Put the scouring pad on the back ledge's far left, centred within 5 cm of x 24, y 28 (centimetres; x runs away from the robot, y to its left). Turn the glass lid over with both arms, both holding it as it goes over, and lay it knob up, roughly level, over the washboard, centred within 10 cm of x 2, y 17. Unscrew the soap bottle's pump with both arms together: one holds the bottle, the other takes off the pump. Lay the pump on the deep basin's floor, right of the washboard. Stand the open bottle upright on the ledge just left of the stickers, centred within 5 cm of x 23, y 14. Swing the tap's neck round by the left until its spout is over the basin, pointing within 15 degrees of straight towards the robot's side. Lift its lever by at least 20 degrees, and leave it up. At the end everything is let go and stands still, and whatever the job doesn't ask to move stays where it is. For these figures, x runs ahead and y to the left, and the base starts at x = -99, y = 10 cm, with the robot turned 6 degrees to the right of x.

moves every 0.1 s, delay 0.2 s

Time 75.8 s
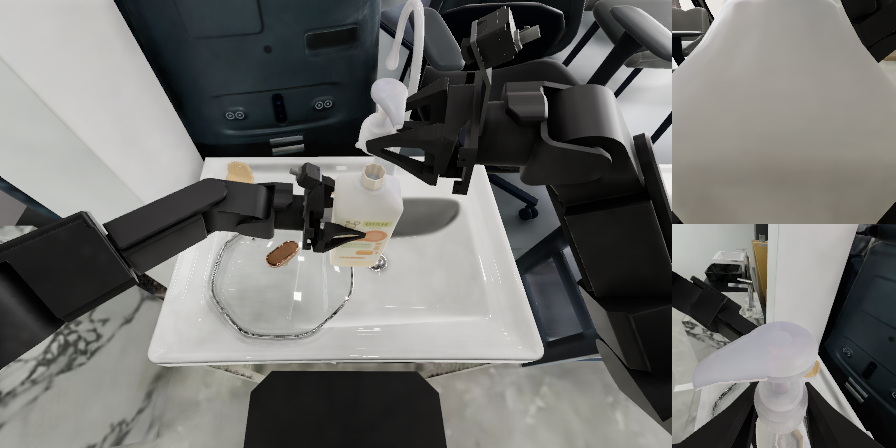C559 R508560315405522523522493597035e603592264 L511607319599515501502500400060e404576280

R510512515495497495490 L510474500503508494490
R509514513494497495490 L507478500503507495490
R509514513494498494490 L507479501503507495490
R510515514494500494490 L507476500503506495490
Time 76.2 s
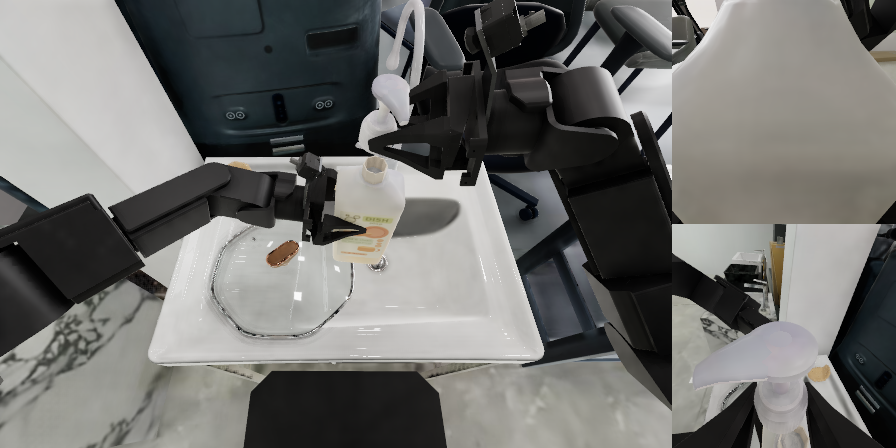C559 R508558315404522514513492599035e605589267 L513604319599514493492500400060e406574284

R510517514494502495490 L509475501503503495490
R509519514494503495490 L508475500503502494490e502500501
R509519513494503495490 L508475498503502494490
R509518512495503496490 L508475500503501493490
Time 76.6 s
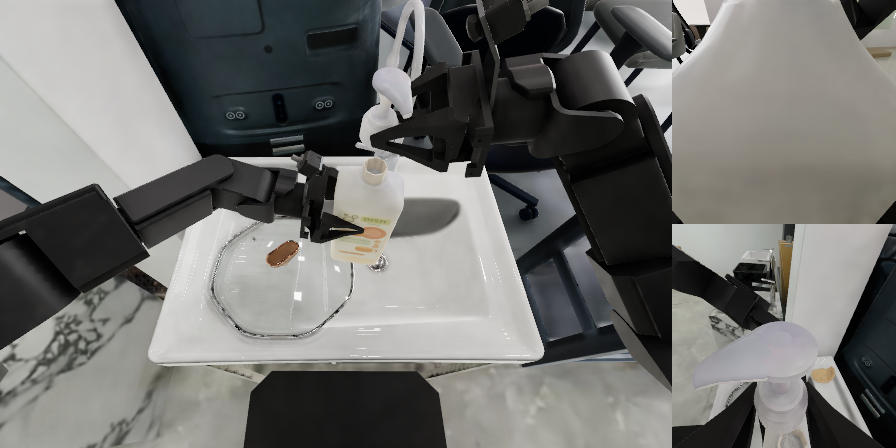C559 R509557315403524510508493599035e606586270 L512605319598515488488500401060e407573286

R509517513495504496490 L508476498502501493490
R507514510496503497490 L507480496502502495490
R504507504498501498490 L506485495501502496490
R502505503 L503490498
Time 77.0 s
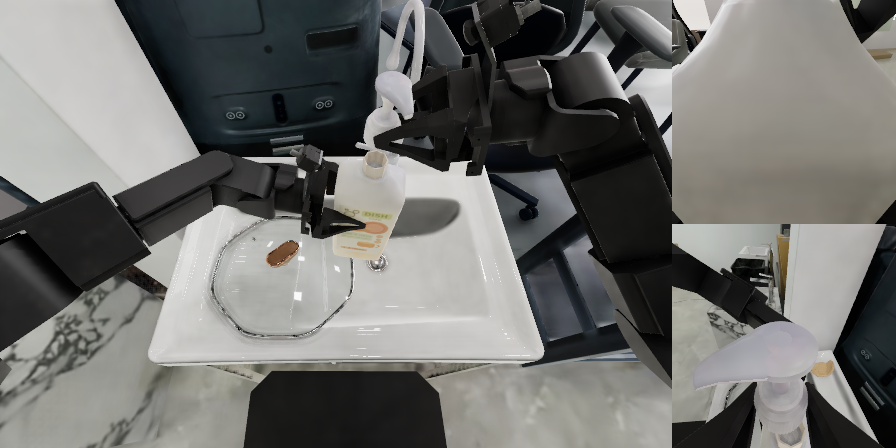C559 R510559317404526511510495599035e606586270 L513602320599513488488502401060e407573286

R501503501 L501494500
L500497500
hold
hold
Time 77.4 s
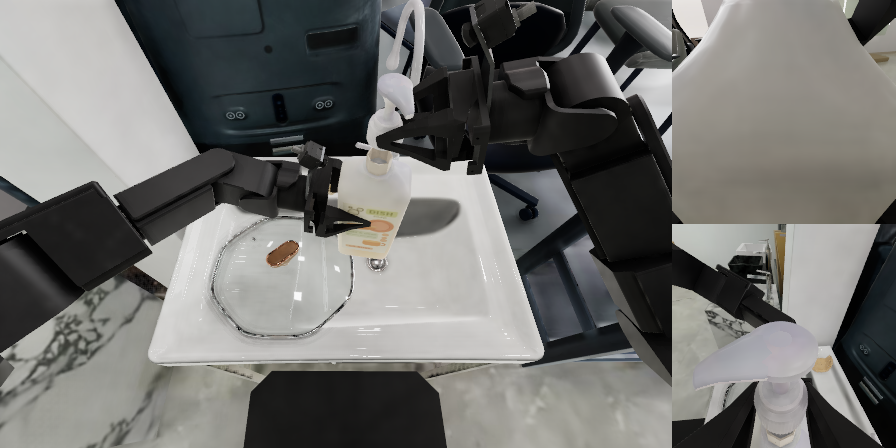C559 R511561318405527511511496599035e607586270 L515599319599510487487503401060e407573286

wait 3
R517496497497502495490 L487498502500494500490
R533494495495505490490 L474497503500487500490
R539500494497506486490 L461497502499485500490
R533506493497506486490 L457502501499485501490
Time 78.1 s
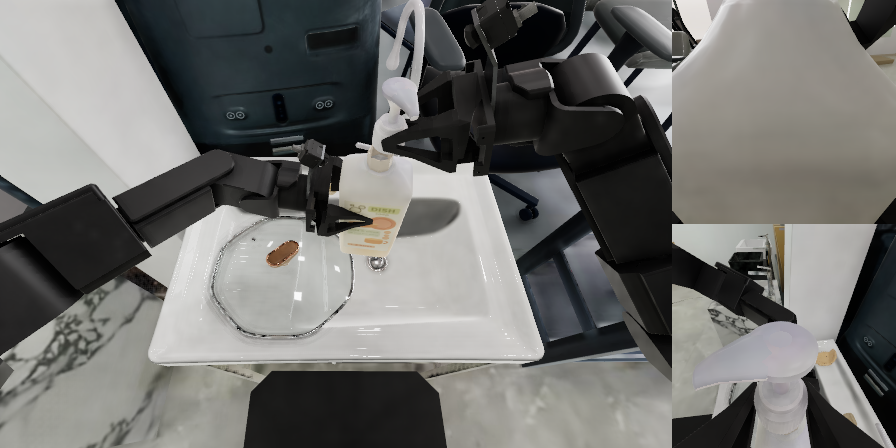C559 R517563318407536512514503599035e611583268 L513597320600507495495504400060e404574282

R523523495495507485490 L461501503500484501490
R518538494493507484490 L464497502500484500490
R513554493491507483490 L464496502500485500490
R510560493491507482490 L462497504500484500490
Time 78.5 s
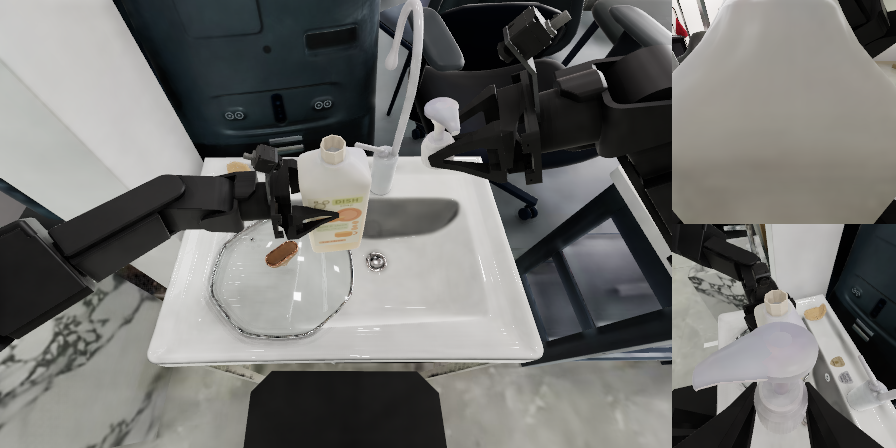C559 R528570317418554518524505597035e620577263 L499597323598508516516502401060e393573271

R509561494490507482490 L460499507500482501490
R509562495490508482490e499501498 L458500507499482501490
R508563496490509482490e497501502 L460499506499483501490e484494468
R509563494489507482490 L461498506500483501490e486494469
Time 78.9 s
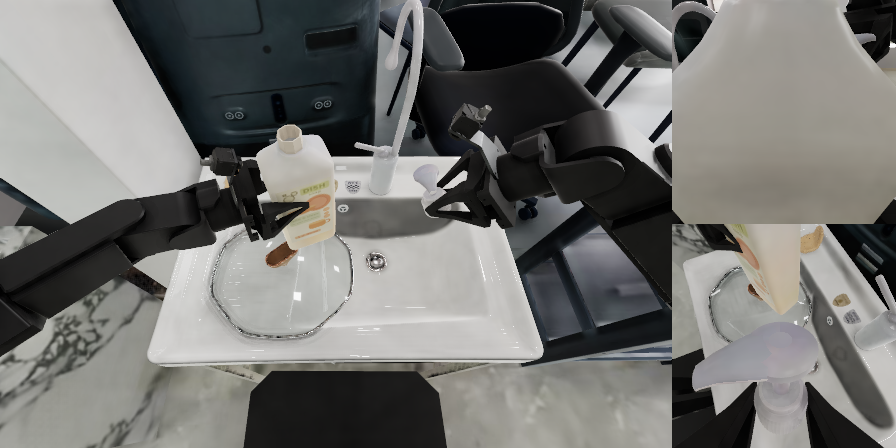C559 R534595316438577518538509592035e621579258 L485597327591507541541501409060e386571259

R511563496489508482490 L461497507500482500490
R509565497489509482490 L460497506501482501490
R502564495489508484490e480513513 L464497505501485502490
R503564495489508483490e478511516 L470498503500488502490
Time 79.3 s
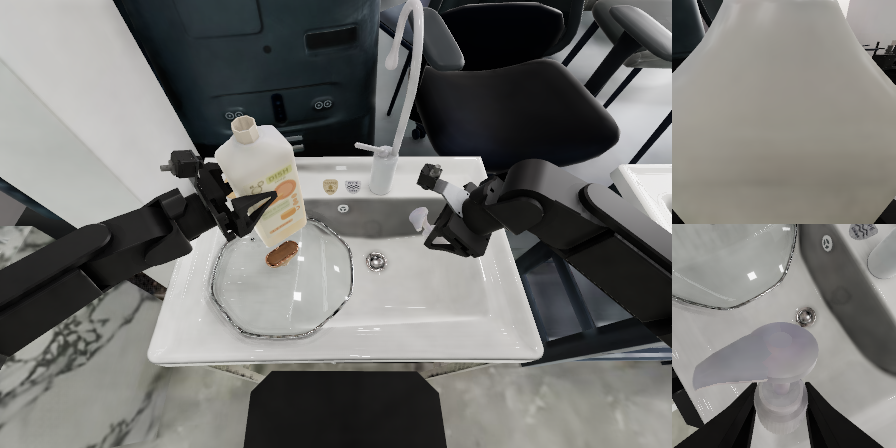C559 R541621315466593513553508584035e619581259 L470597331577507564564498423060e381570249

R507564497490508481490 L479496502501492502490
R504560504491509483490 L485496500501495502490
R501559502492507487490 L491496499501498502490
R503558503494505489490e471510519 L494496498
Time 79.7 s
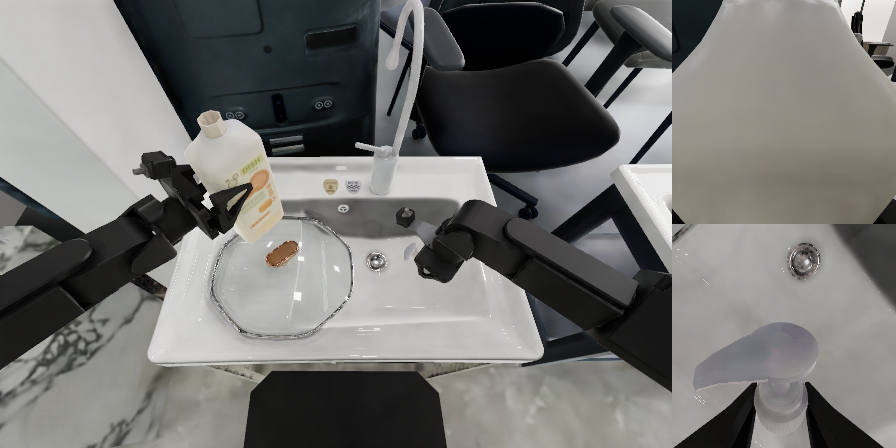C559 R545648312492600501565504576035e611586263 L460597334565507576576497435060e379569244

R503551504496504492490e475506517 L495497498
R502545505498502494490 L494497499501500503490
R497536506 L494497499502500503490
R495531504 L495497499502500503490
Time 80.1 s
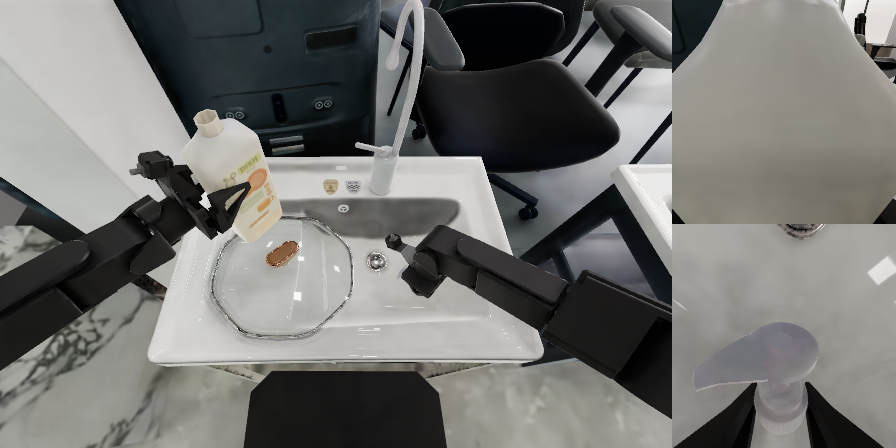C559 R548671310506600493571501571035e601591267 L460597334564507577577497436060e379569243

R495522506 L496498499
R495516506 L498499499
R494509508
R493506508
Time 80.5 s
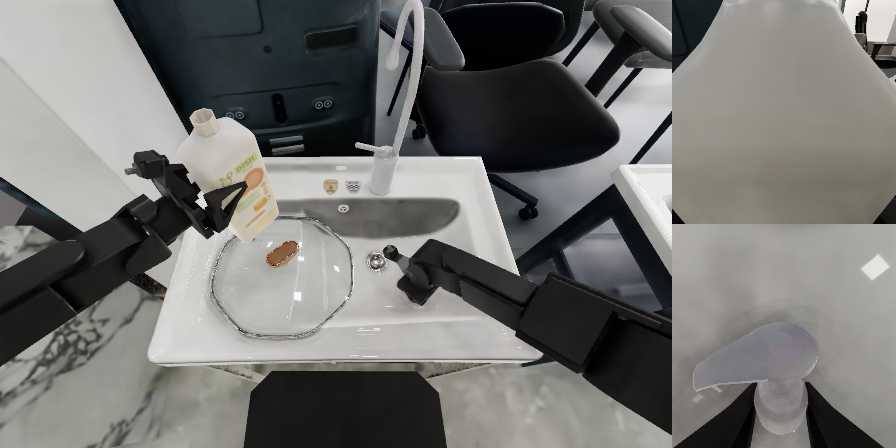C559 R549683310508599492572500570035e595594269 L459596334564507577577498436060e378568243

R494506506
R495506505
R496505505
R497504505
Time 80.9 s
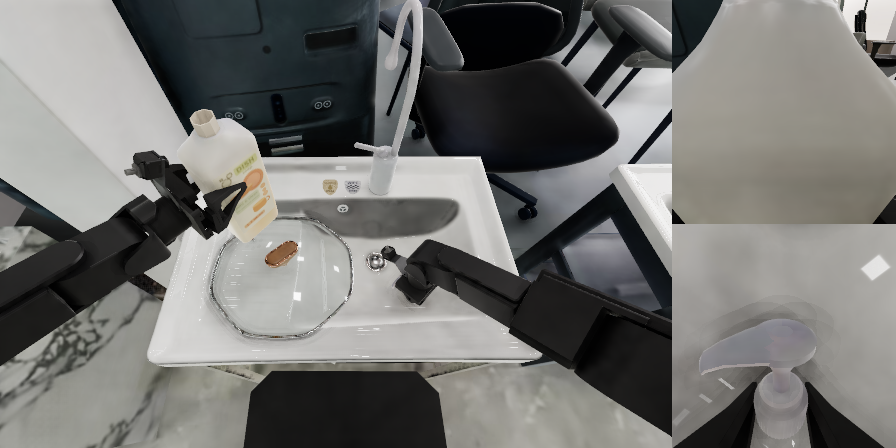C559 R548685311507599491571501571035e593594270 L458596333564507577577499436060e378567243

R497503505501500500523
R497503504501500500523
R498502503501500500521
R494498504
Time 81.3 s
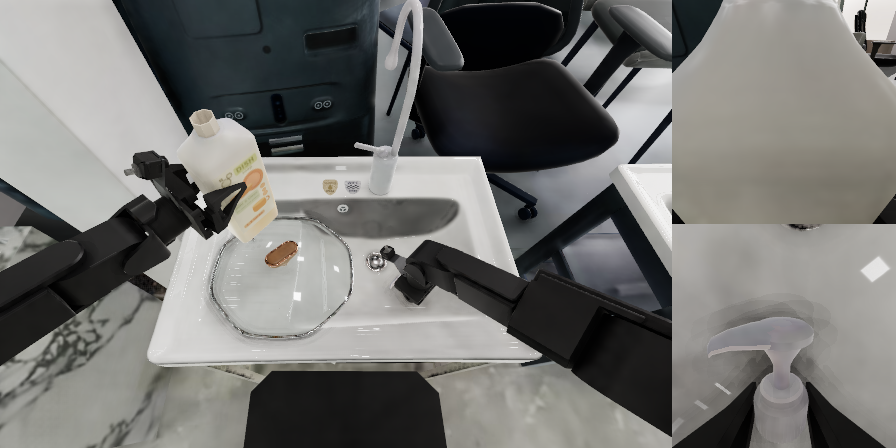C559 R548687311507599492571501570053e592595270 L458596333564507577577499436060e378567243

R492497503
R494497503
R496497503
R499498503
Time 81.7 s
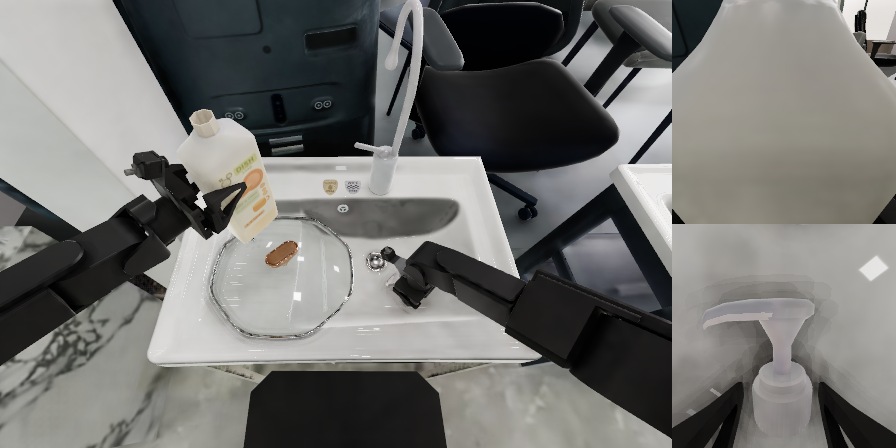C559 R547687311507599492571501570057e592595270 L458596333564507577577499436060e378567243

R499498503
R499498502
R499498502
hold
hold
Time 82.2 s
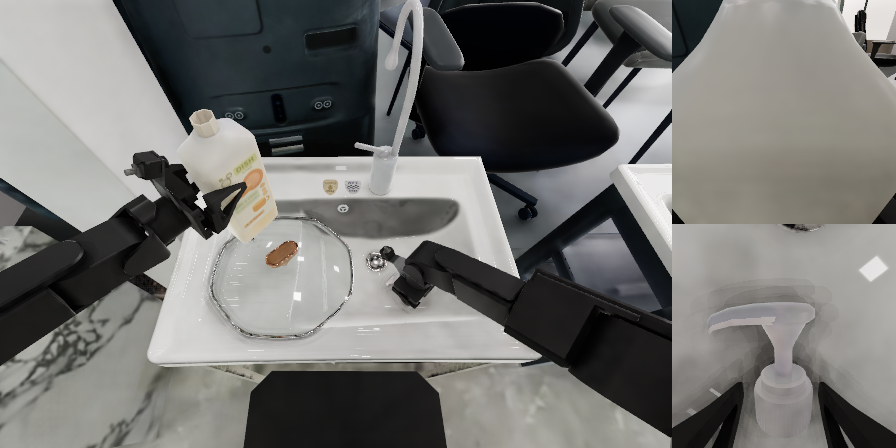C559 R547687311507599492571500570057e592594270 L458596333564507577577499436060e378567243

R501475503
R502451504501501500500
R501435512505504504505
R507433515507506504505
R503433517509509506500
R498431519511510507500
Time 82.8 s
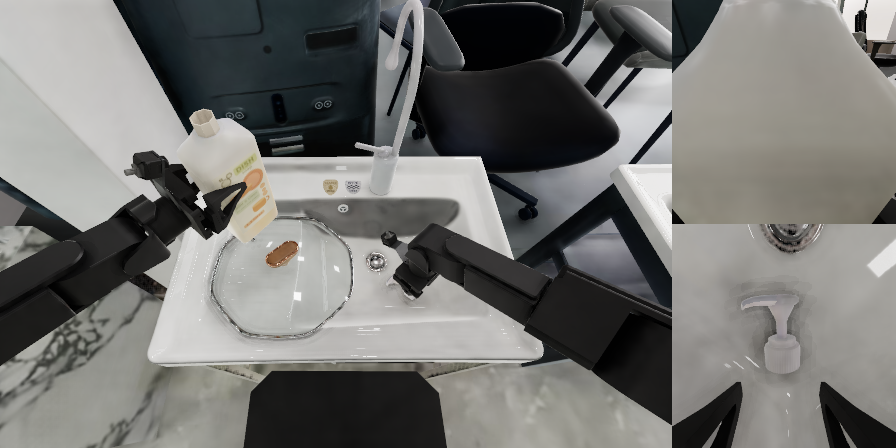C559 R547666315506600495575498567061e600591269 L458596333564507577577499436060e378567243

R500430521512512507500
R501430522513512507500e520480505
R502428523513512507500e519477511
R504428523513511505500
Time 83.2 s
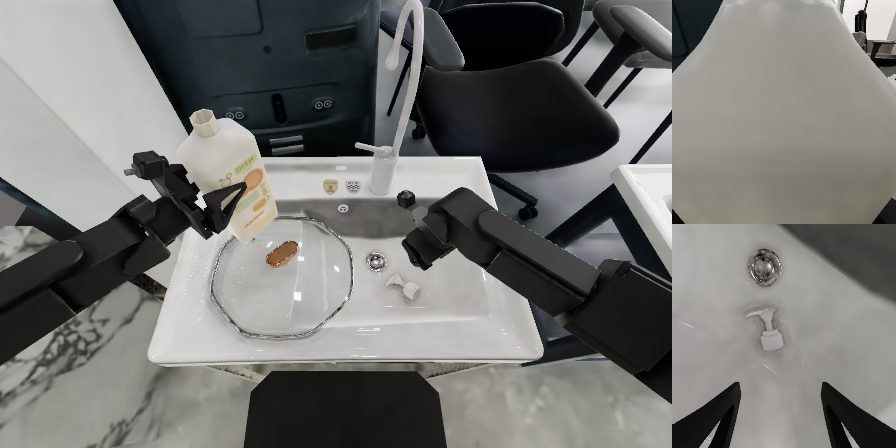C559 R545644321498600508585497553061e606588267 L458596333564507577577499436060e378567243

R499433521512511506500
R498434523512511506500e508472525
R495432530512511505500e509455540
R496433530511508503500
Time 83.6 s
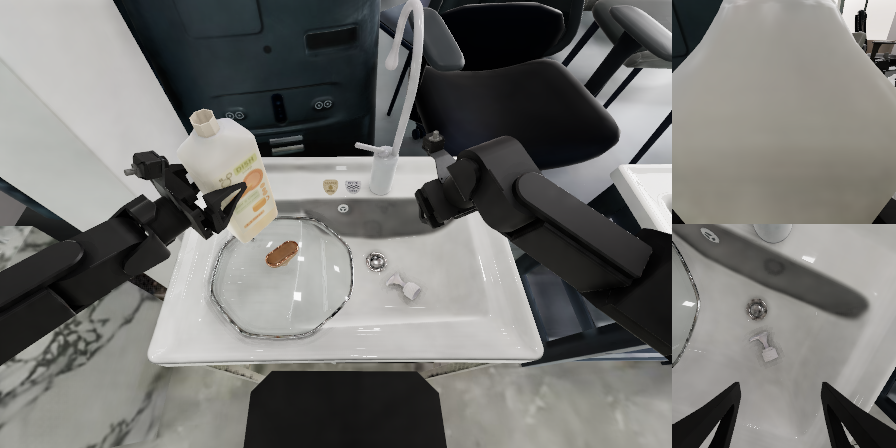C559 R545614332492596526595499532061e610578275 L458596333564507577577499436060e378567243

R494439530510509503500
R493444530509510503500e496447539
R491442532509508503500
R492441535509509503500
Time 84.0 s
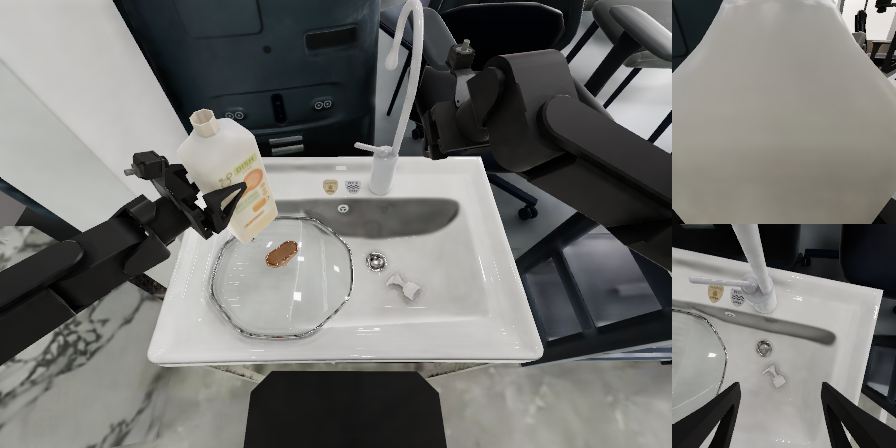C559 R543591344492591540598501519061e610563289 L458596333564507577577499436060e378567243

R488448535507510504500e482454530
R489449537507510503500e480454527
R493460543507509502500
R493474546504507502500
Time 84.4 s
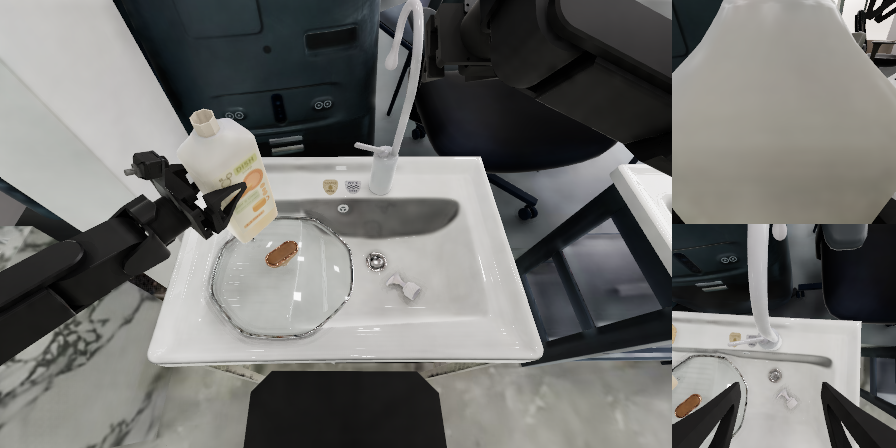C559 R538567357493585553600505506061e605544302 L458596333564507577577499436060e378567243

R495493550500505501500
R498501554499504501500e477488513
R502508551498505502500e480489511
R507511546500505499500
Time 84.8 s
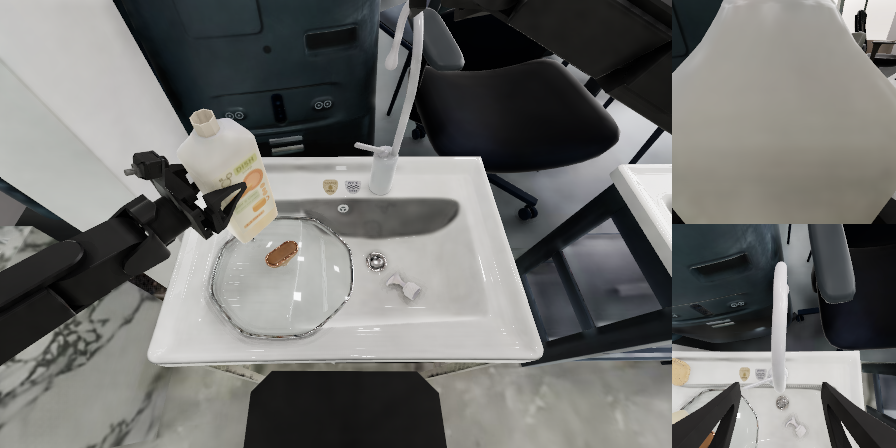C559 R533557375493581559600507502061e596537309 L458596333564507577577499436060e378567243

R504523534497503500500
R502527525497503501500
R504528517497503501500
R504529512496502501500
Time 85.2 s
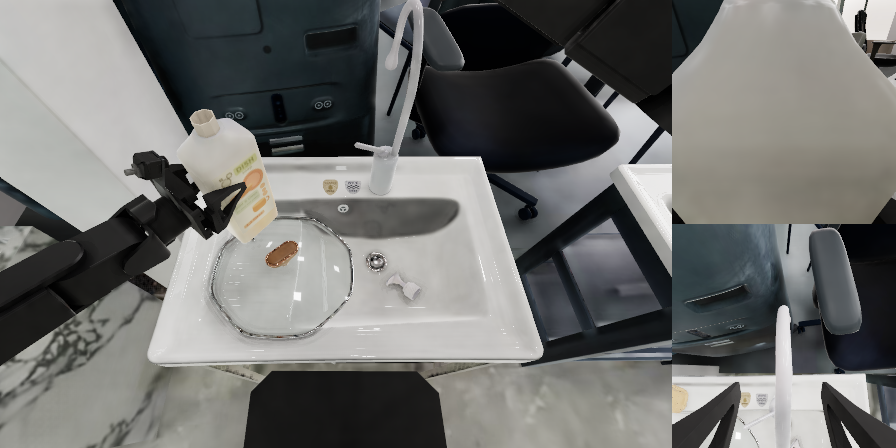C559 R533559392495579561600507500061e588535312 L458596333564507577577499436060e378567243

R503522508497501501500
R503517505497502501500
R503512502
R502510500
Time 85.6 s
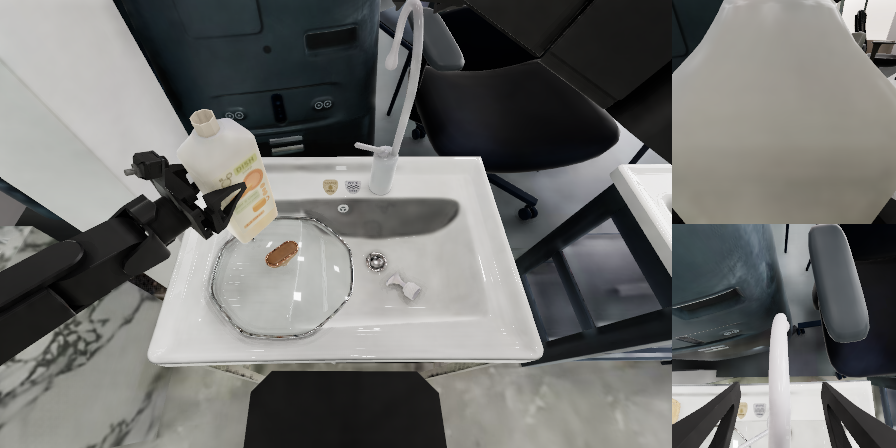C559 R533566397496580560600506498061e585537313 L458596333564507577577499436060e378567243

R502508499
R501508498
R501508498
R501506499
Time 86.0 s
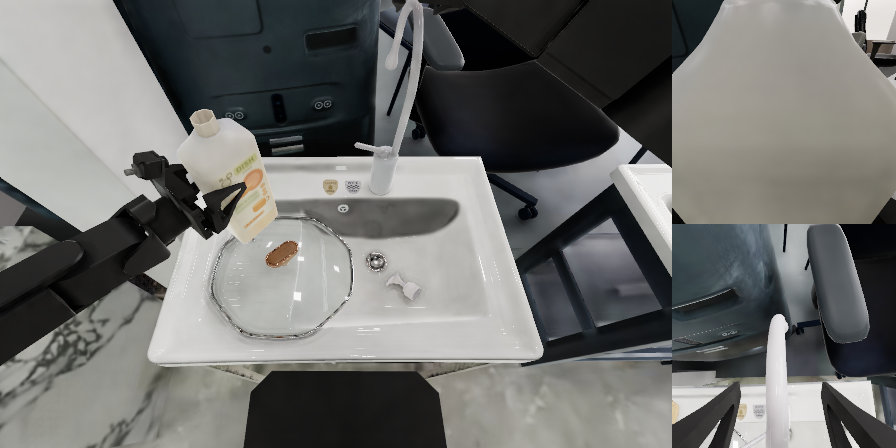C559 R533567397496580560600507498061e584538313 L458596333564507577577499436060e378567243

R501503500
hold
hold
hold
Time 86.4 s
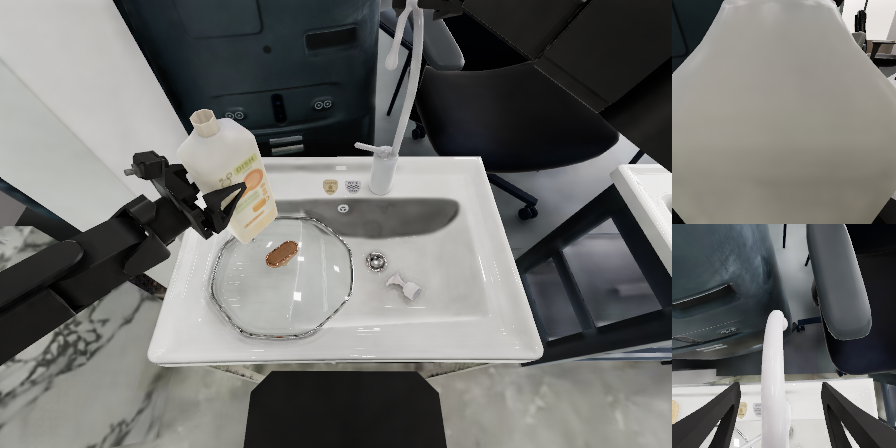C559 R534568397496581558600507497061e584539313 L458596333564507577577499436060e378567243

R494502497500495497473
R489503494501489494473
R487502494502486491485
R488500496502486489500
R488497497502484487500
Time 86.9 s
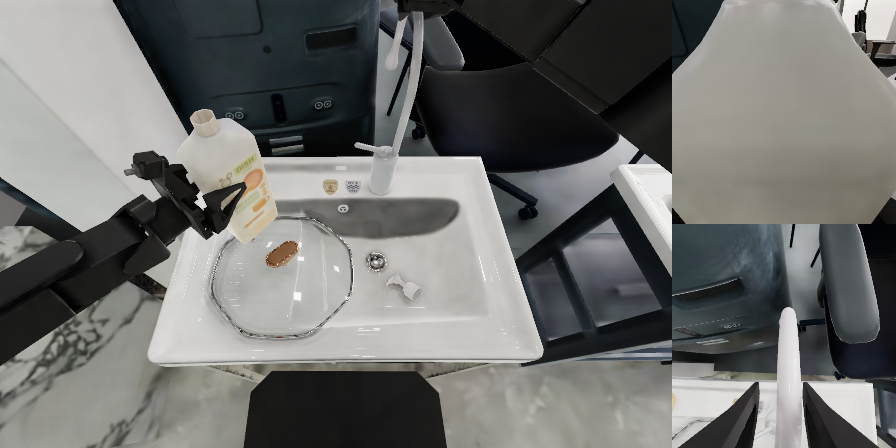C559 R529570396493581558600502509033e584538313 L458596333564507577577499436060e378567243

R488494498502483487500
R489492499503482486500
R489493498504481486500
R489492496504481485500
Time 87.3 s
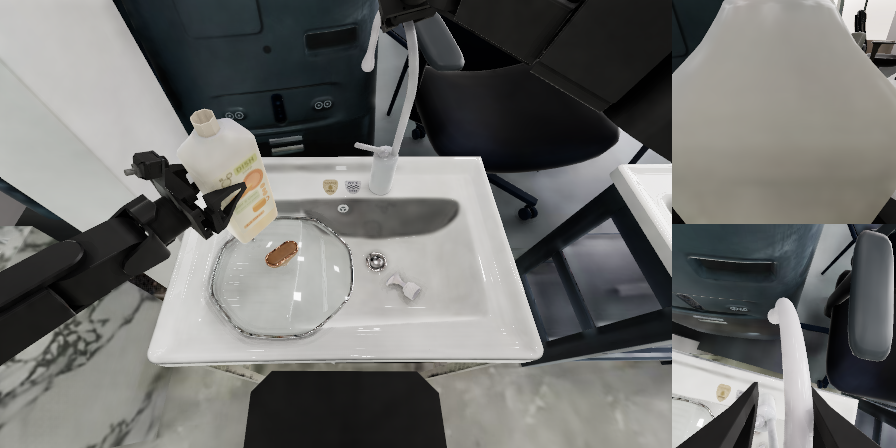C559 R523571394492582557594488531034e583536314 L458596333564507577577499436060e378567243

R488493494504480485500
R487493492505479485500
R487493490505479485500
R485493486504478485500
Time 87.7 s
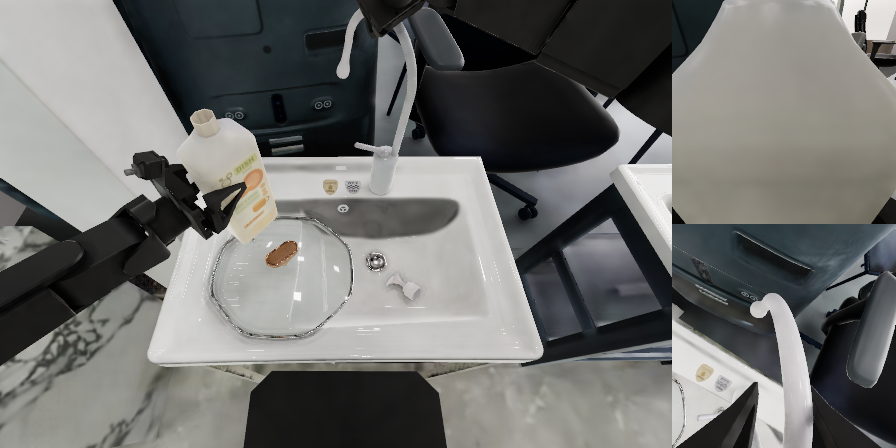C559 R517572392491582556577470556034e582531315 L458596333564507577577499436060e378567243

R485493484504478485500
R487493482505478485500
R488493480505478485500
R489493477505477485500
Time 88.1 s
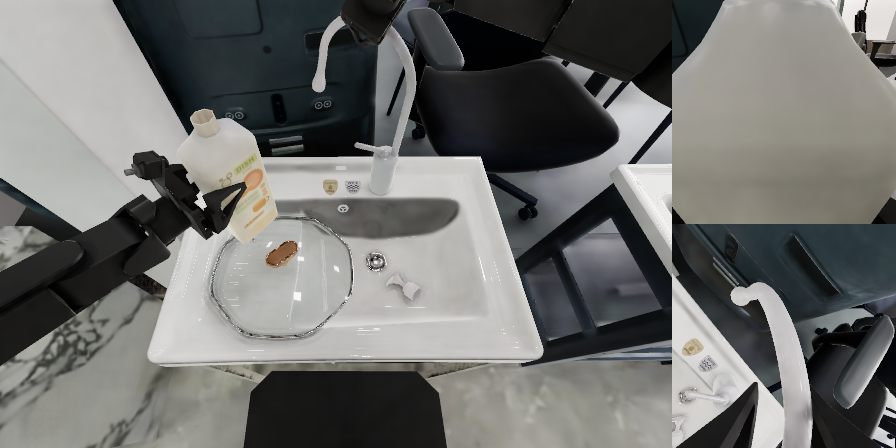C559 R511571386490582556549455574034e581525316 L458596333564507577577499436060e378567243

R491494476505477486500e504488499
R496495474504478486500e508489498
R499496473504479487500
R503496473505478486500
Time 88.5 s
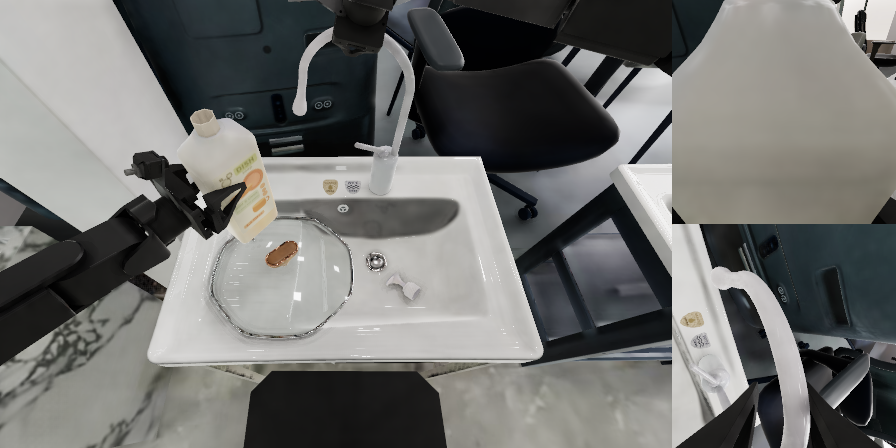C559 R505570377488581557513445582034e581520316 L458596333564507577577499436060e378567243

R505496472505478485500
R509496473505478485500
R511497472505477486500
R516497474505478486500
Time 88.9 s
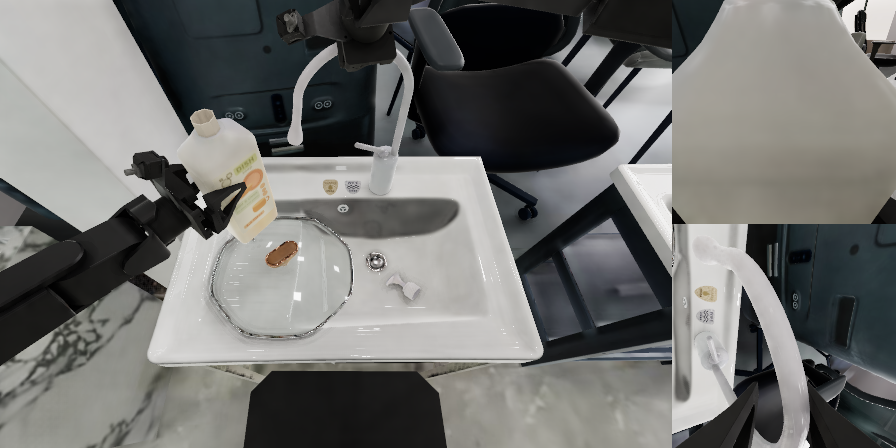C559 R505570367486581557477441578034e584515315 L458596333564507577577499436060e378567243

R519498475504479486500
R521498478505479485500
R523499480505479485500e517489491
R524499482505479486500e519491491
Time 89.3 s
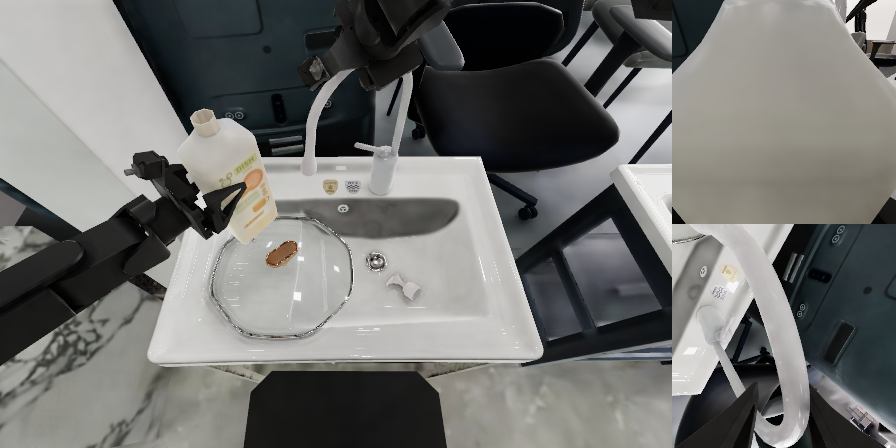C559 R509570356483581557440446558034e588508312 L458596333564507577577499436060e378567243

R525498485505479487500
R527499486504480486500
R527499489505480486500
R526499492505482487500
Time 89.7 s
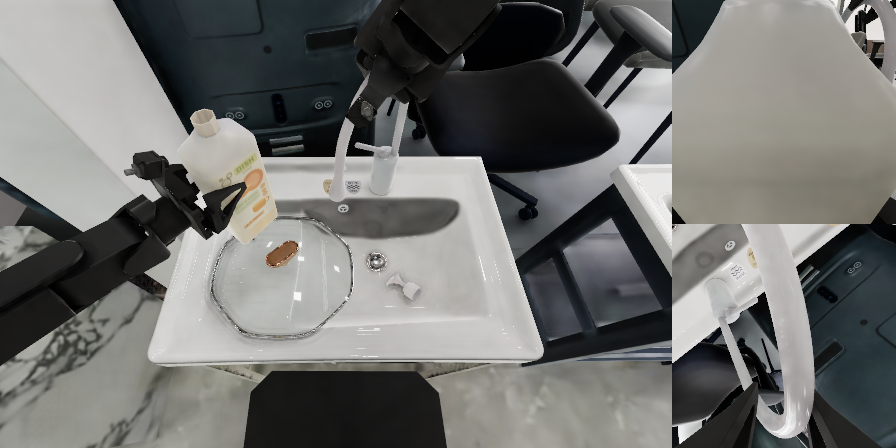C559 R516569351480580556415457531034e593505309 L458596333564507577577499436060e378567243

R527501492504484487500
R525500494504485488500
R525501495503487489500
R522501496503489490500
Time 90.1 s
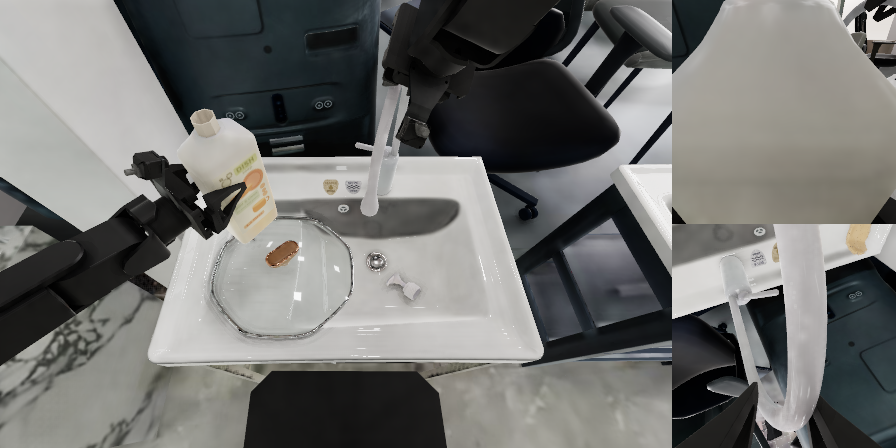C559 R522569349478580556405470505034e597499306 L458596333564507577577499436060e378567243

R521501497503491491500
R517501498503493494500
R515501498502496495500
R512501499500499497500
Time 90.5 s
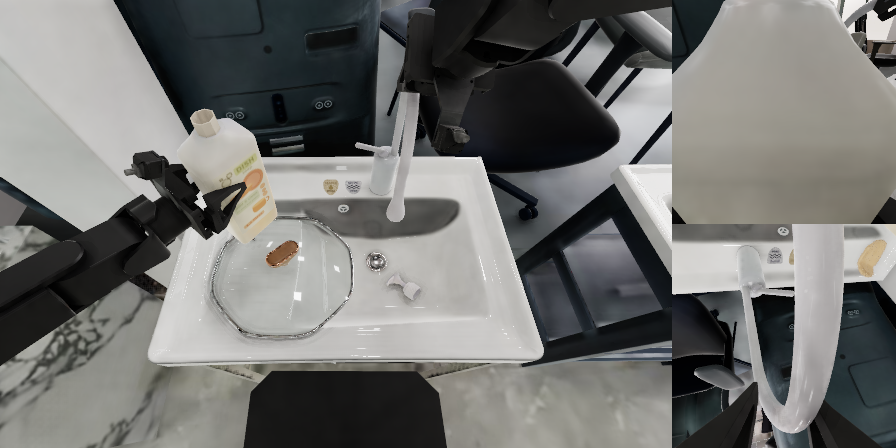C559 R526569348477580556403479490034e598494304 L458596333564507577577499436060e378567243

R509500500
R508499500
R508498501
R508498501
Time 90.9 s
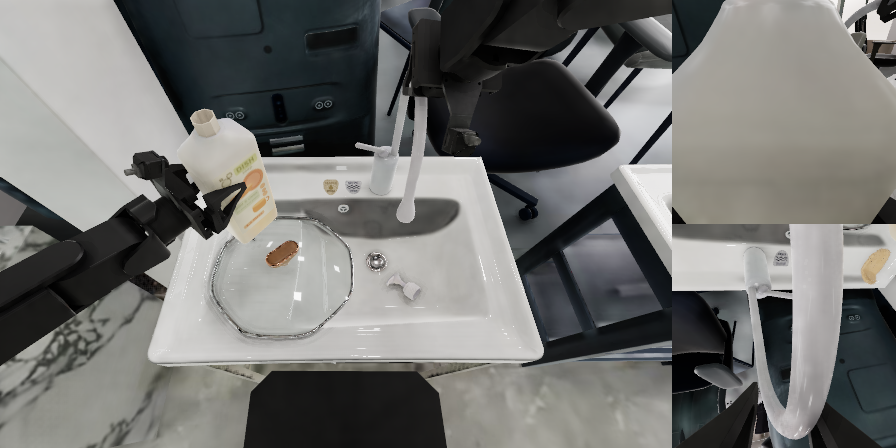C559 R527570347478581555403482487034e599492303 L458596333564507577577499436060e378567243

R506498501
R504498501
R502498501
R502498501
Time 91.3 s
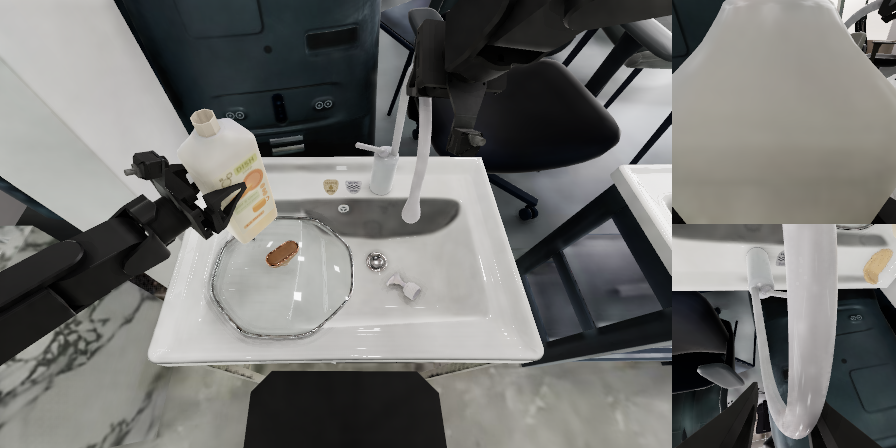C559 R529570347478581555402482487034e599492302 L458596333564507577577499436060e378567243

hold
hold
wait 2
R502490494501500500516 L506501514
R504481488500500500516 L512503527
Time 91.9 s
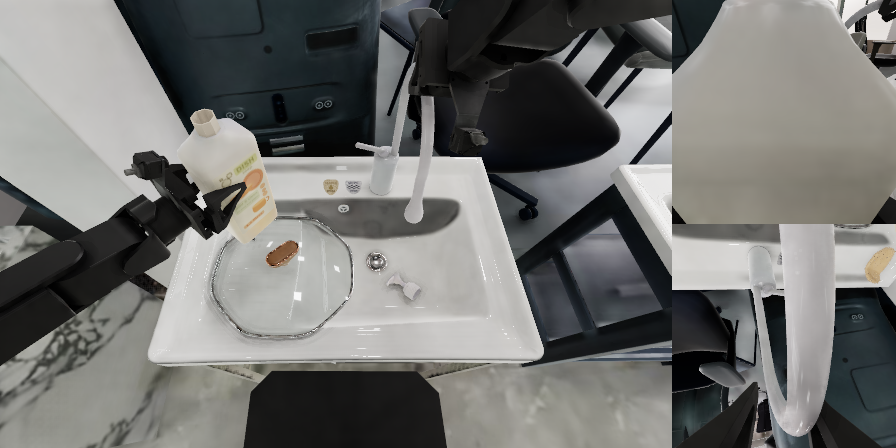C559 R529569347479581555402483488034e600491302 L458596333564507577577499436060e378568243

R501481486500499501509 L512502531
R499481486500499502500 L513502533501500500490
R503484481498501502500 L514505534
R502483486 L510505531
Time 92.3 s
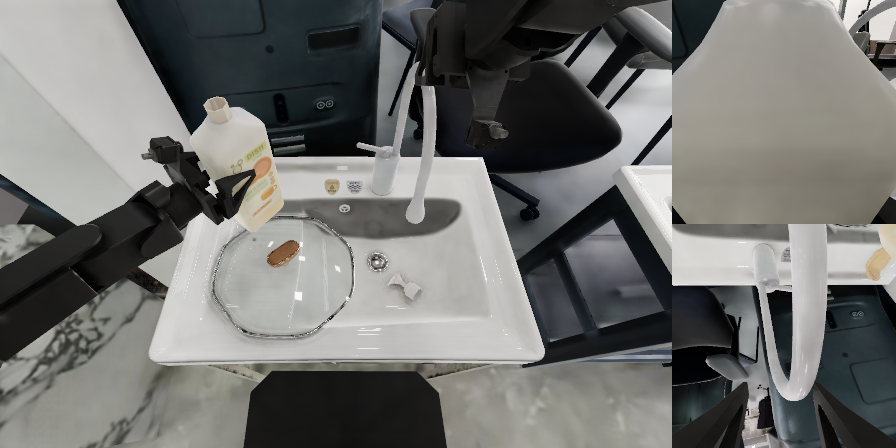C559 R533564343480581555402484489049e603488298 L462597342565508576576500435060e383572249

R502486486500502504500 L511504533
R507490482499505505500 L514505535
R506491485499504505500 L513504532
R508495482498507506500 L513504532
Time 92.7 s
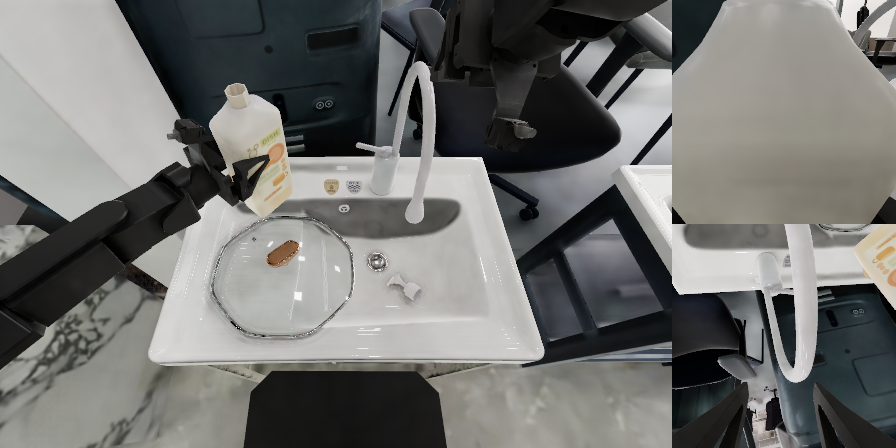C559 R536559339481581556402481494049e607486294 L466598351565508576576500435060e387575256

R514497479498511508500 L514507533500501501490
R517498477498512510500 L514513535
R520502475496513510500 L511514531e524510523
R518501476497513510500 L508518521e520510515
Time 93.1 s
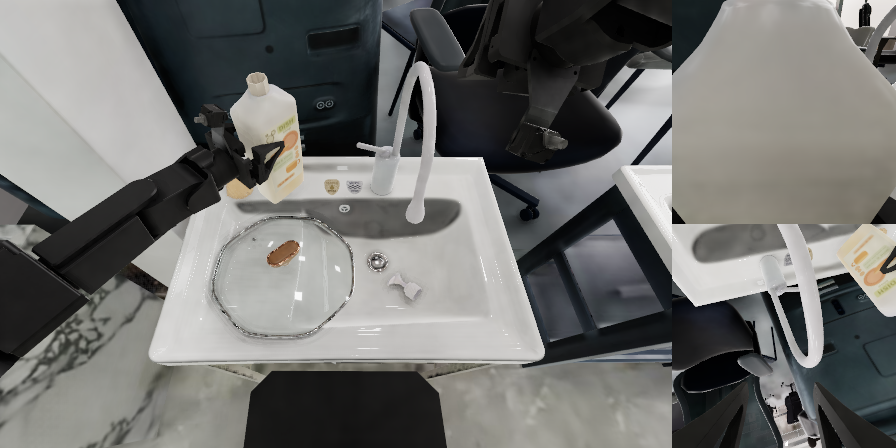C559 R542556332482579558404472509049e615489288 L471601362565508575576500435060e394578265

R518501477497513510500 L505520516
R510500486498506505500 L502511511
R509501486498505504500 L502508509
R509499486499507505500e513508486 L506505508
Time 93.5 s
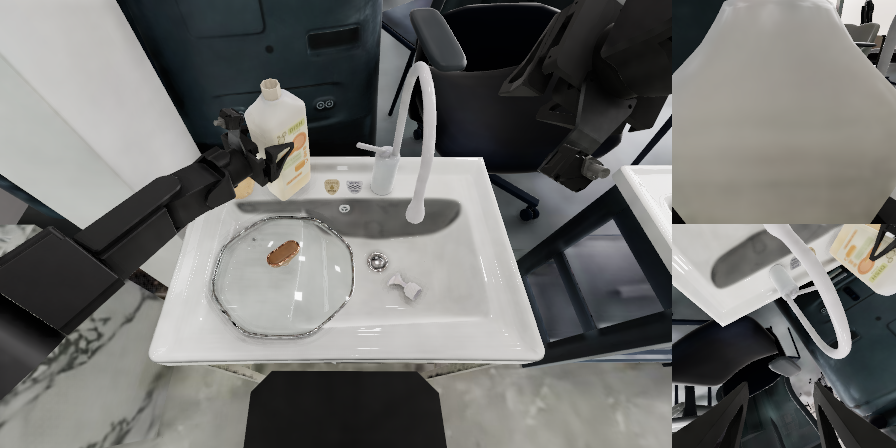C559 R551557324483580558412461528049e625493279 L473609367565509576576500435060e400581270

R512500484498508505500e515509483 L508506507
R506500490498505505500 L508504507
R502502492498502504500 L507502506
R502501492499503503500 L507499506
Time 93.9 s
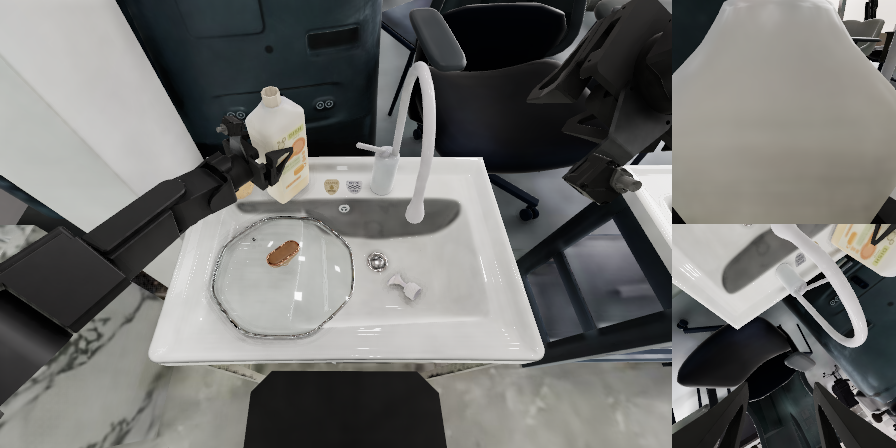C559 R556556320485579559418457537049e630495273 L472613368564509576576501435060e402582270

R503501490498504503500 L507499506
R502502491498502503500 L507500505
R502502493499502503500 L507500505
R503501493499503502500 L507501505
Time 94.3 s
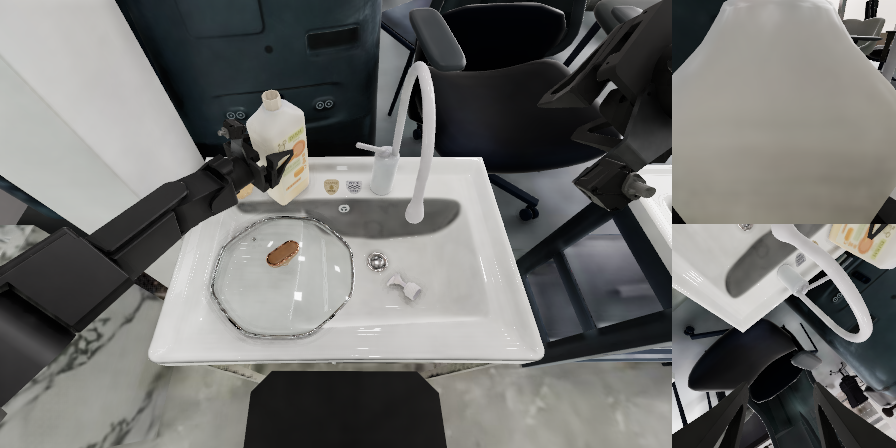C559 R558556317485579559422454542049e633496269 L472614368564509576576501435060e402583270

R503501492498503502500 L507502505
R501502494 L508503505
R500501496 L508503505
R498500497 L508502505
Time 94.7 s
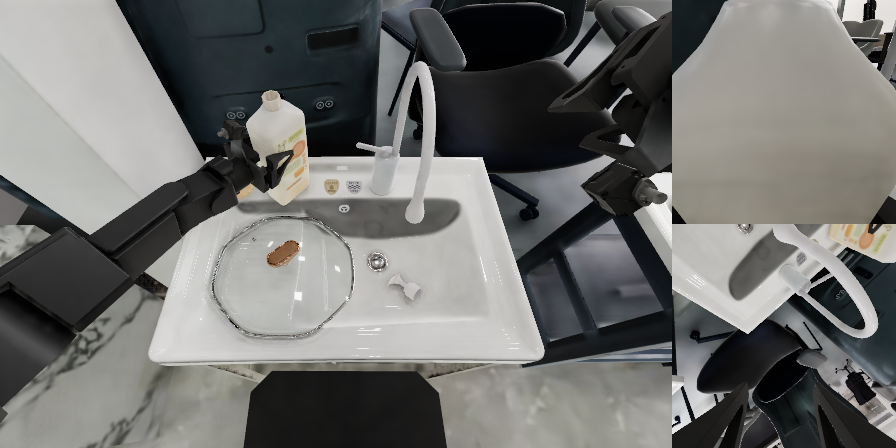C559 R559557316485580559425452546049e634497267 L472614368565508576576501435060e402583271

R498500497 L507503505
R498500497 L507503505
R498500497 L505503503
R498500499 L504503502
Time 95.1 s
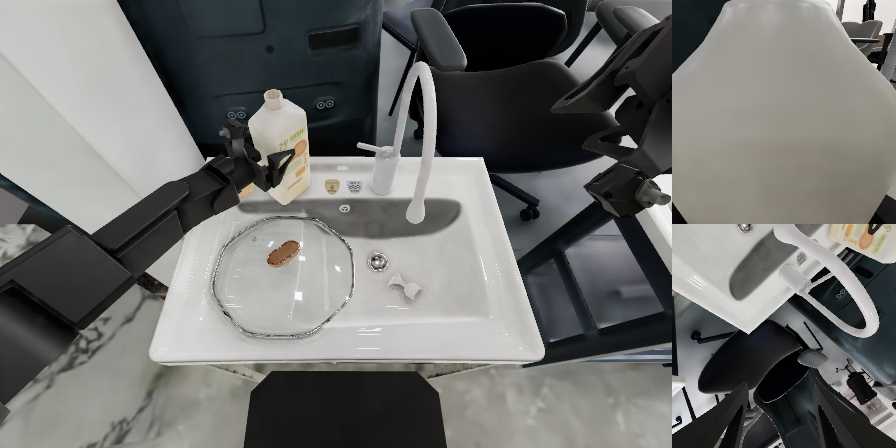C559 R560557315485580559425452546049e635497266 L473614369565508576576501435060e403583271

L503503501
L503504501
L502504501
L502504500
L501504500
L501504500
L501504500499500500540
L500504499499500500540
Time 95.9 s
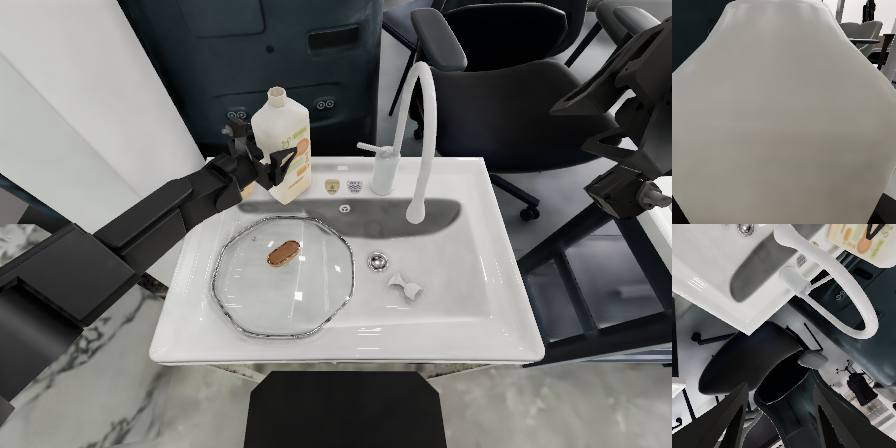C559 R559557315485580558425452546049e635497266 L474614370565507576576501435060e404583272

L500505499499500501535
L497512495498500502515
L497512495
L497510496
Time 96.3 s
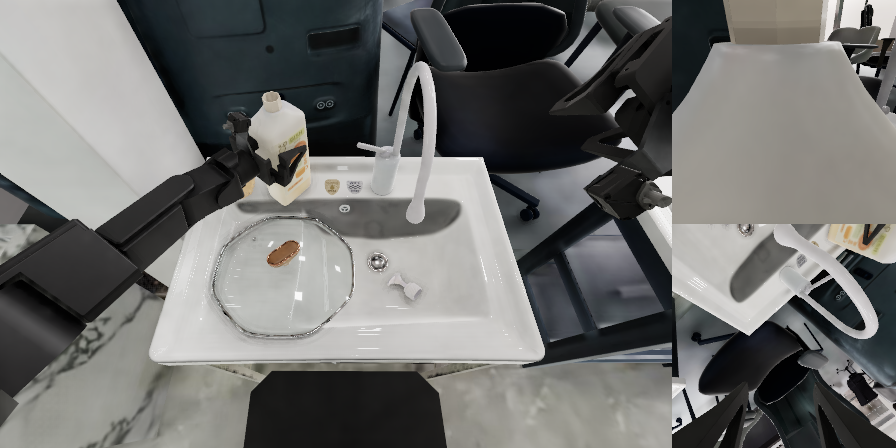C559 R559557315485580558425452546049e635497266 L475611371565505576576501435098e404582273

L497507497
L496506498
L497506498
L497505498
L498503499
L499502499
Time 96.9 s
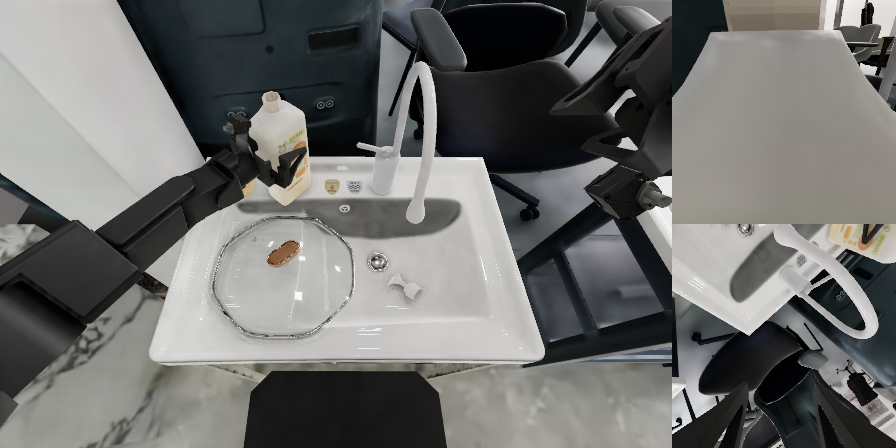C559 R559557315485580558425452546049e635497266 L475612370565506576576501435099e404583273

L487500485
L475498472
L468495462
L469488465501499499500
